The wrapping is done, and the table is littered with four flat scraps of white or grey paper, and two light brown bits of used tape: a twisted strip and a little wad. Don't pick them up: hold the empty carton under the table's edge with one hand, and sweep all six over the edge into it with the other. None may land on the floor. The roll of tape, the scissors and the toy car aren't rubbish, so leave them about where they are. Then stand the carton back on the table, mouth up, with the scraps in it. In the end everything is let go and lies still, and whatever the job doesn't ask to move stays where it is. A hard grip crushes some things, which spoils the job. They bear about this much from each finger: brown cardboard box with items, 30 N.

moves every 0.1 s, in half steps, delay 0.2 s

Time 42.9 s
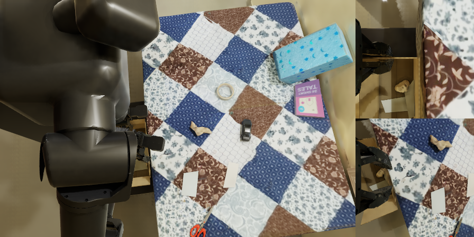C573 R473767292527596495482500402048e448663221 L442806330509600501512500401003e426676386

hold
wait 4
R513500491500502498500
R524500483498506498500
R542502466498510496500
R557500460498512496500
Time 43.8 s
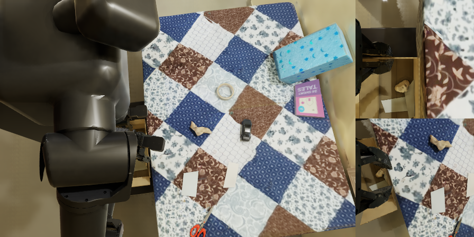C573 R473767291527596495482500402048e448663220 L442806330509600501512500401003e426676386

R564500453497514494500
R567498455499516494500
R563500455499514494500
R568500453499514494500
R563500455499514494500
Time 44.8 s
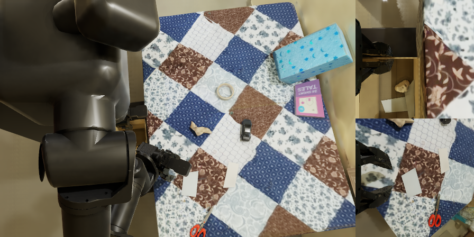C573 R500767271532594485460499409048e455659214 L442806330509600501512500401003e426676386

R564500449497516494500
R566500453497516494500
R563504455497514494500
R566506453499512494500
R563514455498510496500
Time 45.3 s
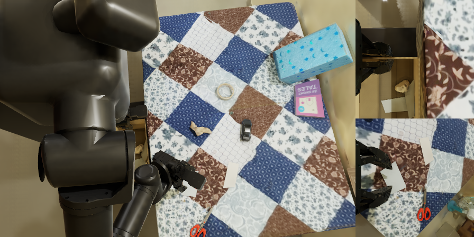C573 R515768260533592479449499414048e459658213 L442806330509600501512500401003e426676386

R562520453498508496500
R559530458498506498500
R555536462
R536536480
R517536494
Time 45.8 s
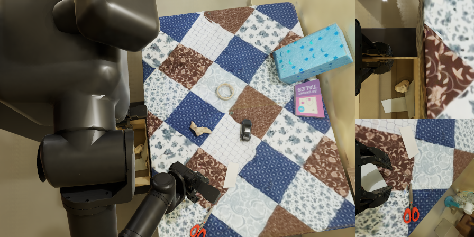C573 R528773249534591476443500418048e464659214 L442806330509600501512500401003e426676386

R499530506
R493522507
R487512513
R478506520
R456504531
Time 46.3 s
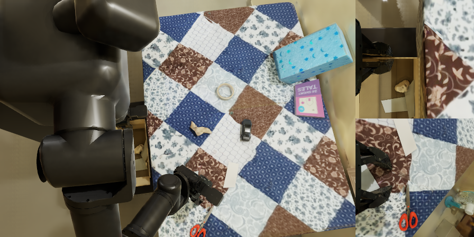C573 R531780247534591476443500418048e465662217 L442806330509600501512500401003e426676386

R441504544
R432504549
R432504549
R432504547
R434504547502498500500
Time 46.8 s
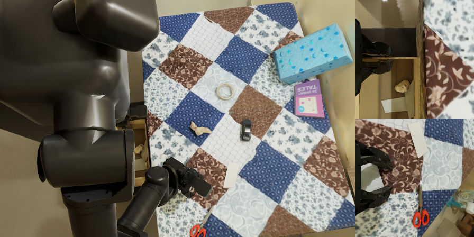C573 R521780255535590475443500418048e460664220 L442806330509600501512500401003e426676386

R437504545502496502500
R439504541502496502500
R443504538502496502500
R444504536502496502500
R448504532502496502500
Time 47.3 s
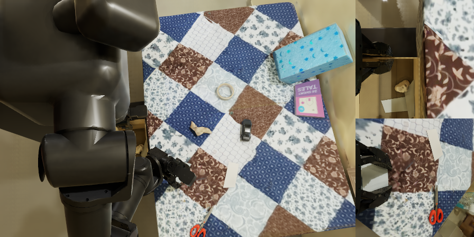C573 R507780264536590476445500417048e454666223 L442806330509600501512500401003e426676386

R448502530
R451502527500496502500
R452504529
R455504527500496500500
R453502527
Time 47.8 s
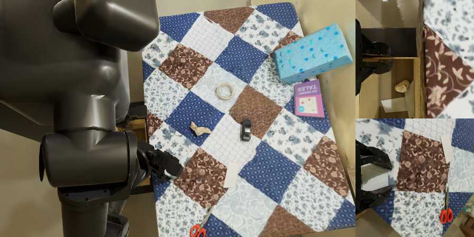C573 R496780271536591478448500415048e448667226 L442806330509600501512500401003e426676386

R451502525500498502500
R455502525500496502500
R457502525502496504500
R457502523503498506500
R457502523505498509500
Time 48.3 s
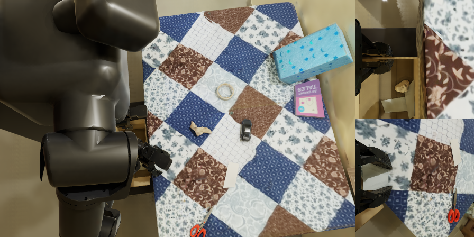C573 R486780277537591479451500413048e444668229 L442806330509600501512500401003e426676386

R455502525507496511500
R455500523507496513500
R458500519507496513500
R462500518507498513500
R462500518507498511500
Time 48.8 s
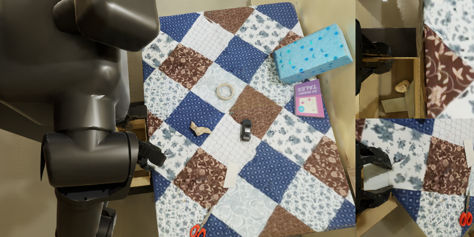C573 R477780283530594484453500412048e442667229 L442806330509600501512500401003e426676386

R474482513503498506500
R483464508
R504440500
R513424493
R511450493
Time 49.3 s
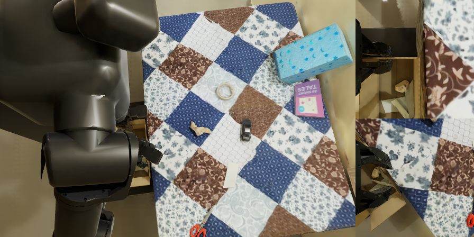C573 R471775286524596487454499411048e441665226 L442806330509600501512500401003e426676386

R502484498
hold
hold
hold
hold
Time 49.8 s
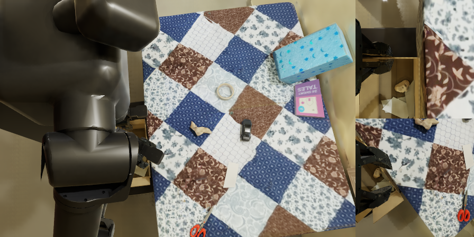C573 R472767285524596487454500411048e442662222 L442806330509600501512500401003e426676386

hold
hold
hold
R514500498
R529500495500498498500
R558500488498498496500
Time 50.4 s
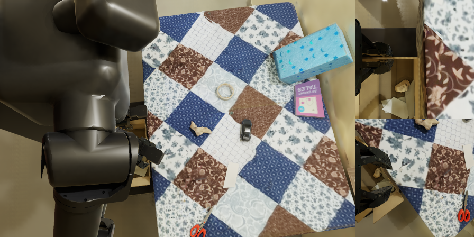C573 R472767285524596487454500411048e443662221 L442806330509600501512500401003e426676386

R572500486498496496500
R584498485499496494500
R584498485499496494500
R582498485499496494500
R584498485501496494500
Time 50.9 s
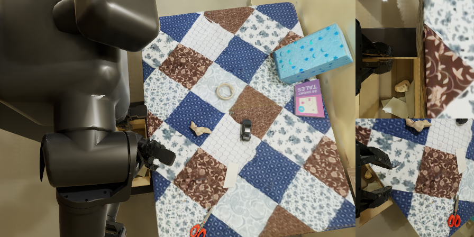C573 R484768282526596487458499409048e449662219 L442806330509600501512500401003e426676386

R582498485501496494500
R584496483499496494500
R582496483499496494500
R584498483499498494500
R582498483497498494500
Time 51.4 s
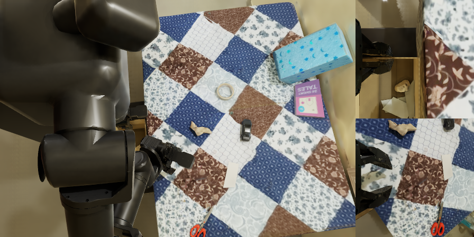C573 R502767279529595488462500408048e458662217 L442806330509600501512500401003e426676386

R582498483499496494500
R582498483499496494500
R585498479497496494500
R582498485498496496500
R582496483498498496500
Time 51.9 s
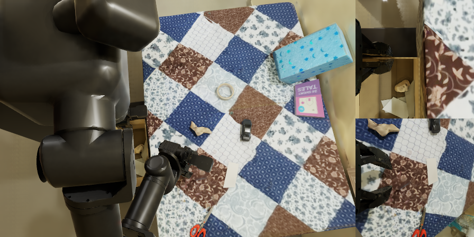C573 R520768275533594488465500406048e466662217 L442806330509600501512500401003e426676386

R585496481499498494500
R582496483499496494500
R580496485499496494500
R582496485499496494500
R582496487
